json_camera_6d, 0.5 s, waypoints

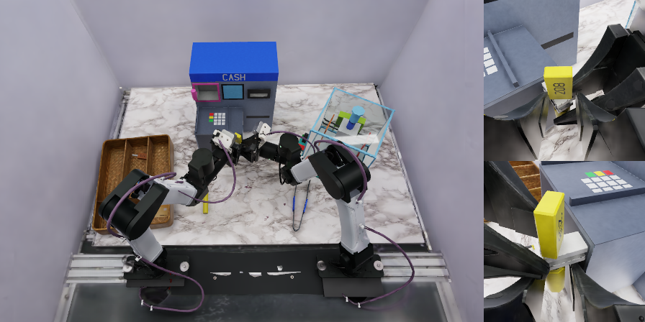R -13 -53 1025, -93 -32 16, 36 -85 39, 24. L -19 -61 983, 56 -71 44, 83 49 -27, 29. Camera 979, -1 -49 -87
{"right": {"position": [-0.013, -0.053, 1.025], "rotation": [-0.010, -0.422, -0.906, 0.357, -0.848, 0.391], "gripper": 0.024}, "left": {"position": [-0.019, -0.061, 0.983], "rotation": [0.025, -0.516, -0.856, 0.831, 0.487, -0.269], "gripper": 0.029}}

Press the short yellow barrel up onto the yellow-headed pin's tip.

{"right": {"position": [-0.012, -0.043, 1.039], "rotation": [-0.047, -0.477, -0.878, 0.359, -0.828, 0.431], "gripper": 0.033}, "left": {"position": [-0.018, -0.076, 0.964], "rotation": [-0.031, -0.444, -0.896, 0.835, 0.480, -0.267], "gripper": 0.043}}
